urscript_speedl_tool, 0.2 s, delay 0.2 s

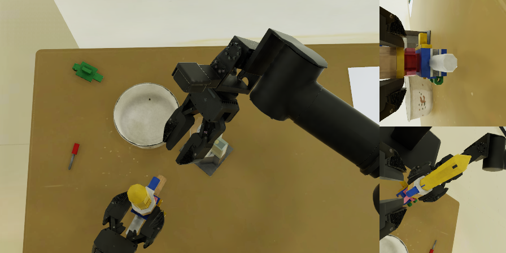R -27 923 206, -54 63 -56, -52 28 81, 28. L -100 1058 118, 41 50 76, -88 -2 48, 48. Camera 1156, 0 96 27, 100 0 0

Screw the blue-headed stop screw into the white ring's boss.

speedl(in_tool([0.003, 0.000, 0.005, 0.01, 0.00, -0.01]), a=5) # right
rq_move(168) # right
speedl(in_tool([0.033, -0.003, 0.009, -0.06, -0.02, -0.05]), a=5) # left
rq_move(242) # left
